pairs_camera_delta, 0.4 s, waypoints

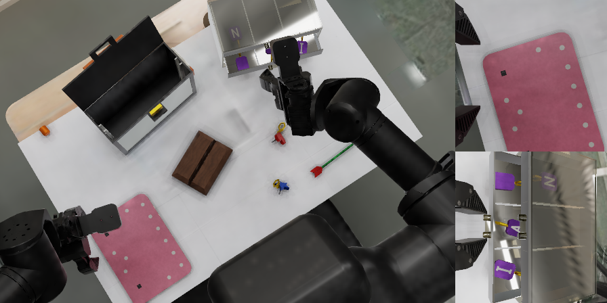R 113 -176 1331, -14 -37 92, 96 -26 4, 34. L -302 192 1279, 0 16 99, 29 94 -16, 82. Camera 1338, 0 -16 -99

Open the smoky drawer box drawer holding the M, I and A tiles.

R: rotation rx=-0.1 ry=+0.0 rz=+0.0 grip=-34 | L: position x=-4 y=+1 z=+0 rotation rx=+0.0 ry=-0.1 rz=+0.4 grip=-1
